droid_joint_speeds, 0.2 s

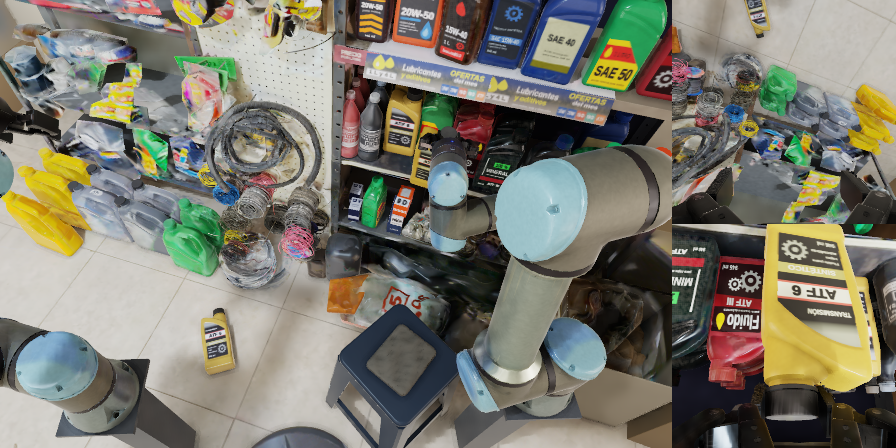R joints 103 -79 135 -210 -116 13, 538 -332 845, 88 -23 -41, 26 97 0, 44. L joints 72 -127 113 -104 -83 -16, 372 532 1026, 49 -2 -87, -1 100 -3, 87. Camera -293 -24 1635, 59 -2 -81, -3 -100 0

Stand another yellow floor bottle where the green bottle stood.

[-0.42, 0.02, -0.41, 0.83, 0.70, -0.13, 0.95, 0.00, 0.00, 0.00, 0.00, 0.00, 0.00, 0.00]
